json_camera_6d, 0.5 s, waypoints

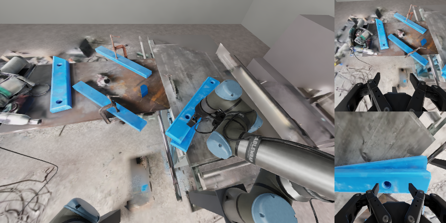R 142 44 677, -23 41 88, -58 67 -46, 88. L -484 5 269, -15 8 99, 98 -12 16, 88. Camera 705, 9 -54 -84
{"right": {"position": [0.142, 0.044, 0.677], "rotation": [0.780, 0.621, -0.081, -0.582, 0.670, -0.461], "gripper": 0.088}, "left": {"position": [-0.484, 0.005, 0.269], "rotation": [-0.133, -0.989, 0.057, 0.979, -0.122, 0.163], "gripper": 0.088}}

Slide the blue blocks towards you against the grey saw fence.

{"right": {"position": [0.137, -0.128, 0.756], "rotation": [0.833, 0.489, -0.257, -0.552, 0.717, -0.426], "gripper": 0.088}, "left": {"position": [-0.484, 0.005, 0.269], "rotation": [-0.133, -0.989, 0.057, 0.979, -0.122, 0.163], "gripper": 0.088}}
